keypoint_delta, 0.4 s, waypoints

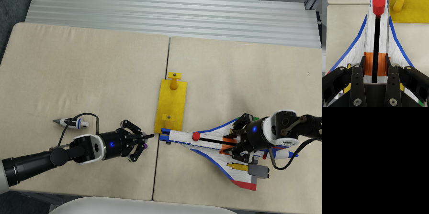R 194 842 246, -46 89 6, 11 -1 99, 37. L -36 892 285, 80 48 35, 23 28 -93, 0. Camera 962, 0 92 40, 100 0 0

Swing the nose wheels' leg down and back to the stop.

R500500500504500537496501462 L517510477496476539486481536
